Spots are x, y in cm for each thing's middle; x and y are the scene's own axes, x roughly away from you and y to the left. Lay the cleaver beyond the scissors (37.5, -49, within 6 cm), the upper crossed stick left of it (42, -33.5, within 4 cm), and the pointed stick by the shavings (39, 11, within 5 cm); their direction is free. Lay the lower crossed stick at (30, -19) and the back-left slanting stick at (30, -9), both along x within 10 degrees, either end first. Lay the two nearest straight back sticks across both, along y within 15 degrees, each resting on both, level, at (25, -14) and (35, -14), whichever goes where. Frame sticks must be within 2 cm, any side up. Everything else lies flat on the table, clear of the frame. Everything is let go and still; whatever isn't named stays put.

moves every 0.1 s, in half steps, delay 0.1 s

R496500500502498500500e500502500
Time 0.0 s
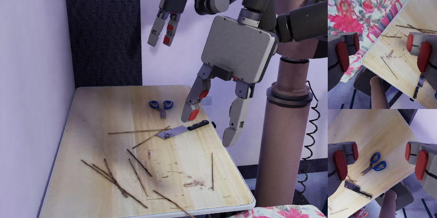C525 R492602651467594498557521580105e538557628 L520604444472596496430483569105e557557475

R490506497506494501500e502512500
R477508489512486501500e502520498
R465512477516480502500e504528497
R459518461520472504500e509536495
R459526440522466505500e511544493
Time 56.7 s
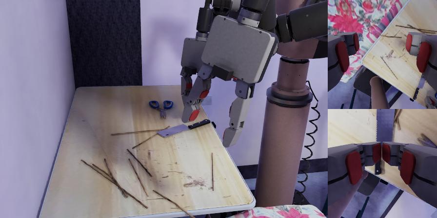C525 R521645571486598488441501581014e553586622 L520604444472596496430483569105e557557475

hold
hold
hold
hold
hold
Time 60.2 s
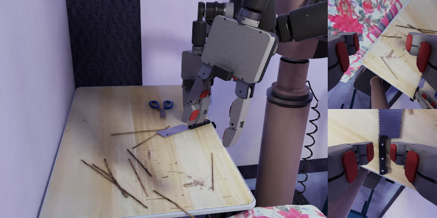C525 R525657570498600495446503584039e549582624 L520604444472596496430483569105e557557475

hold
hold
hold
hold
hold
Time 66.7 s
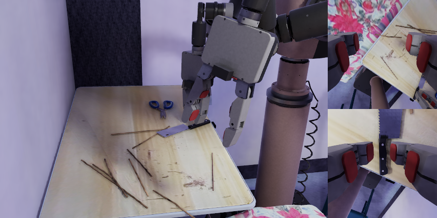C525 R525657570498600495447503584041e549582624 L520604444472596496430483569105e557557475

hold
hold
hold
hold
hold
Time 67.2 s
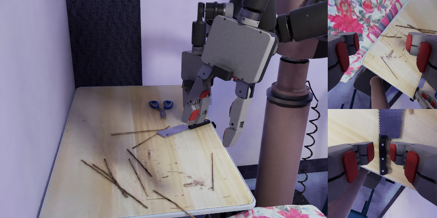C525 R525657570498600495447503584038e549582624 L520604444472596496430483569105e557557475

hold
hold
hold
hold
hold
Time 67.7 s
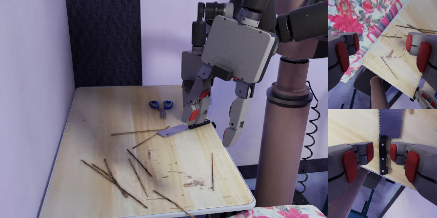C525 R525657570498600495447503584041e549582624 L520604444472596496430483569105e557557475

hold
hold
hold
hold
hold
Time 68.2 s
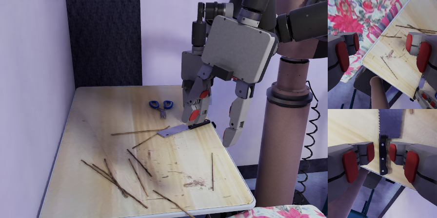C525 R525657570498600495447503584039e549582624 L520604444472596496430483569105e557557475

hold
hold
hold
hold
hold
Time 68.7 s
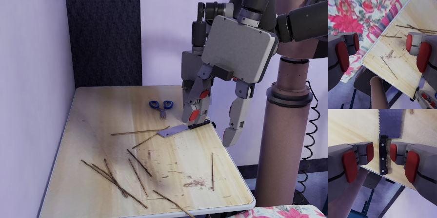C525 R525657570498600495447503584041e549582624 L520604444472596496430483569105e557557475

hold
hold
hold
hold
hold
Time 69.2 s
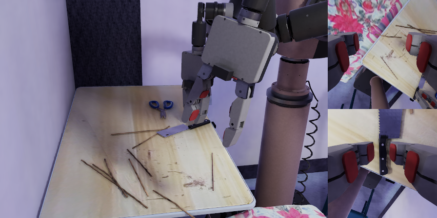C525 R525657570498600495447503584039e549582624 L520604444472596496430483569105e557557475

hold
hold
hold
hold
hold
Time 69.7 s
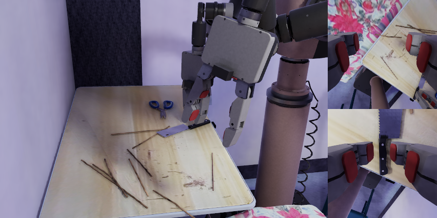C525 R525657570498600495447503584041e549582624 L520604444472596496430483569105e557557475

hold
hold
hold
hold
R500504500
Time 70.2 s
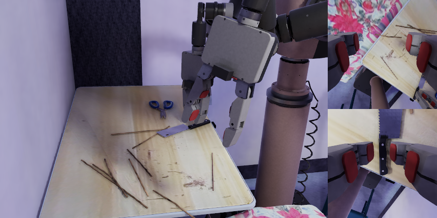C525 R525657570498600495447503584039e549582624 L520604444472596496430483569105e557557475

R500506500
R500504500
R500504502
R502506502
R500506500
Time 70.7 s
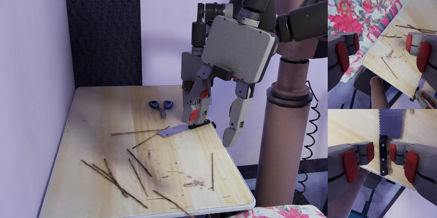C525 R525658569498600495447503585040e549582624 L520604444472596496430483569105e557557475

R500504500
R500504500
R500504500
R500504500
R502506502
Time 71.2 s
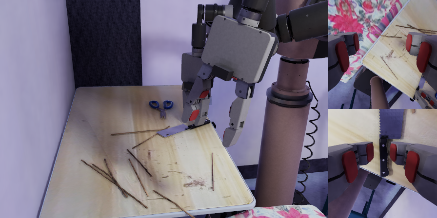C525 R525659569498600494447504585040e549583624 L520604444472596496430483569105e557557475

R500506502
R500506500
R500504500
R502504502502498498500
R500504502
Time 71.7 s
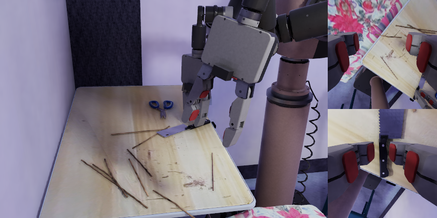C525 R526661570498600495447503585039e549584624 L520604444472596496430483569105e557557475

R500504500
R500504500
R500504500
R500504500
R500506500
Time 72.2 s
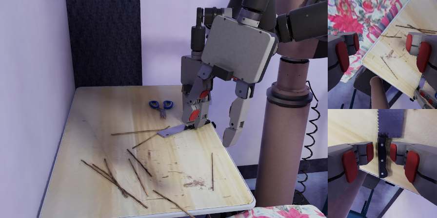C525 R525662570499600496446503584040e549583624 L520604444472596496430483569105e557557475

R500506500
R500504500
R500504500
R500504500
R502504500
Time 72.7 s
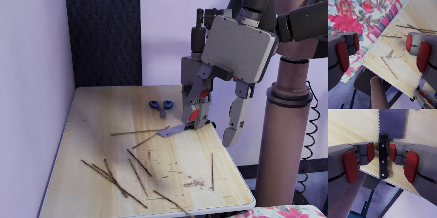C525 R525663569499600495446503584039e549584624 L520604444472596496430483569105e557557475

R500504502
R500504500
hold
R500502500
Re508508497
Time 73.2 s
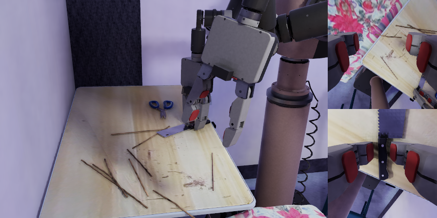C525 R526664570499600495446503584041e549584625 L520604444472596496430483569105e557557475

Re508508497
R502502498
hold
R500502500
hold
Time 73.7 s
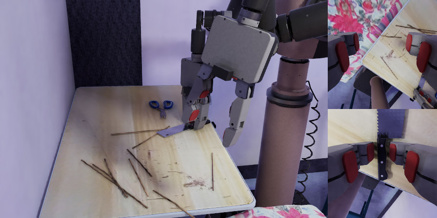C525 R525664570499600496446503584038e550585624 L520604444472596496430483569105e557557475

R500502500
R500504500
hold
R500500500
hold
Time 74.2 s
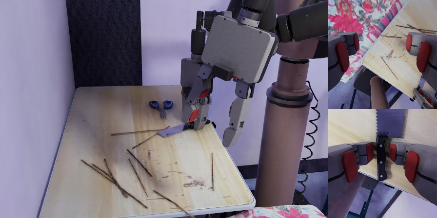C525 R525665570498600496446502584040e550585624 L520604444472596496430483569105e557557475

R500498500
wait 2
R500500500500500500476
R500502500500500500476
hold
R500504500500500500508
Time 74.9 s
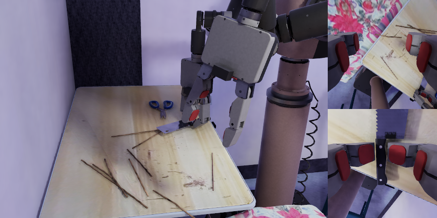C525 R525664570499600496446503584011e550585624 L520604444472596496430483569105e557557475

R500504500
R500504500
hold
hold
hold
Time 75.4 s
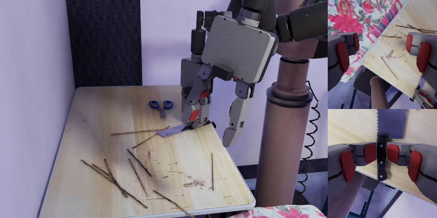C525 R525664569498600495446503584015e551585624 L520604444472596496430483569105e557557475

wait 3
R502498500
R500494502
R500488500
R500482500
R500488500
hold
hold
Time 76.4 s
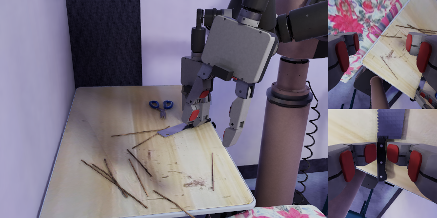C525 R526663570499600496446503584015e550584624 L520604444472596496430483569105e557557475

hold
hold
R500484500
R498468502
R485452506498508502500
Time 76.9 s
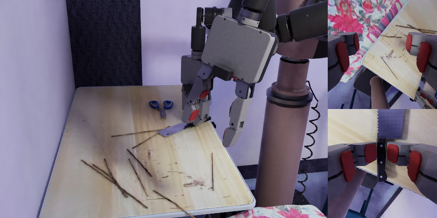C525 R526661571499600496445502584014e550584624 L520604444472596496430483569105e557557475

R474440513498514502500
R474458515498514502500
R476480513496512501500e481488520
R478488513498510502500e479490524
R476488517500510502500
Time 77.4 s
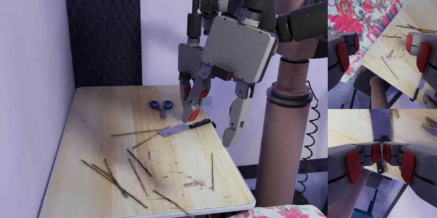C525 R521651574498600494455504589014e546580625 L520604444472596496430483569105e557557475

R478486513498510502500
R480488514498510500500
R478490513498512500500
R476492515498512502500
R476494515498512502500e485494524
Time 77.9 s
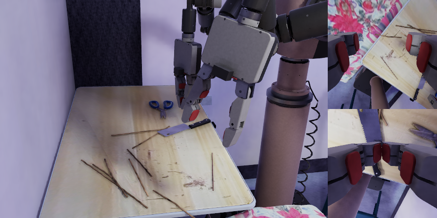C525 R515647577496600492463506593014e544578628 L520604444472596496430483569105e557557475

R478494515498512502500e483492526
R475494519498512502500
R482496514498510502500
R480498512498510502500
R478498513498510500500
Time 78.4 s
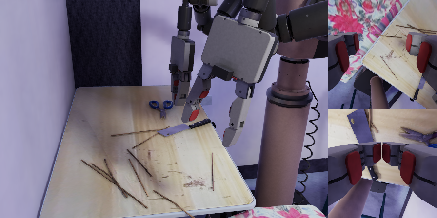C525 R509646581494599491473507596014e541577633 L520604444472596496430483569105e557557475

R476498517498512500500
R476496517498512502500
R476496515498512502500
R482498512500510502500e490492517
R482500512500510500500e490492519
